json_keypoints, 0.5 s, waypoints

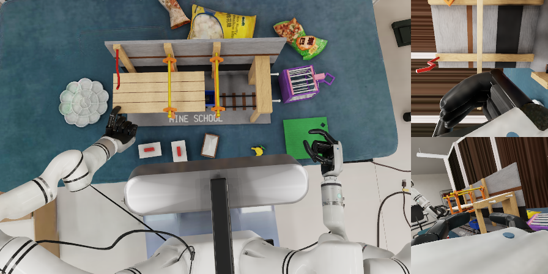R 310 -314 162, 66 70 26, 75 -61 -26, 29, tips 1 99 119, -13 126 147, -18 70 92, -34 75 80, -51 77 69. L 459 240 157, 100 -7 0, 0 0 -100, 5, tips -3 102 110, 16 111 142, 20 69 88, 37 74 78, 53 78 69. Camera 193 3 1127, 15 -1 -99, -10 -100 0
{"right": {"points": [229.9, -398.3, 131.2, 291.2, -299.1, 168.6, 327.9, -329.1, 156.1], "thumb": [1.2, 99.5, 119.3], "index": [-12.7, 126.0, 147.0], "middle": [-17.9, 69.6, 92.3], "ring": [-34.3, 74.5, 80.4], "little": [-50.5, 76.9, 69.1]}, "left": {"points": [339.7, 248.7, 157.4, 459.5, 240.3, 144.9, 459.4, 240.4, 170.0], "thumb": [-3.3, 101.7, 109.6], "index": [16.2, 111.3, 142.1], "middle": [20.5, 68.8, 87.6], "ring": [37.1, 73.8, 77.8], "little": [53.2, 77.6, 69.3]}}

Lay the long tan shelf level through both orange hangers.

{"right": {"points": [230.1, -398.1, 131.3, 289.6, -297.5, 169.4, 329.8, -330.3, 155.7], "thumb": [1.3, 99.9, 118.7], "index": [-12.7, 125.9, 147.0]}, "left": {"points": [339.3, 234.6, 157.6, 459.0, 225.8, 148.1, 458.9, 225.9, 168.1], "thumb": [-3.2, 101.4, 110.3], "index": [16.2, 111.7, 142.3]}}
